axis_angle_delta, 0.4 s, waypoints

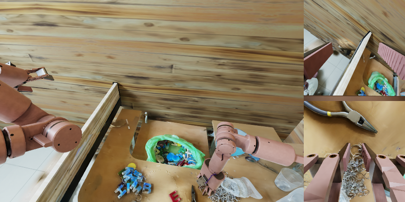R 331 -238 15, 0 1 -100, 93 37 0, 23. L 527 407 462, 79 -1 -62, 28 -88 37, 81. Base. Camera 57 0 743, 79 -1 -61, -1 -100 0

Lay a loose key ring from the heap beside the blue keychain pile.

right position: -0.2 -0.3 0.0; rotation: -0.95 0.26 -0.16 0.4; gripper: 1.6
left position: 0.0 0.0 0.0; rotation: -0.56 -0.64 0.52 0.1
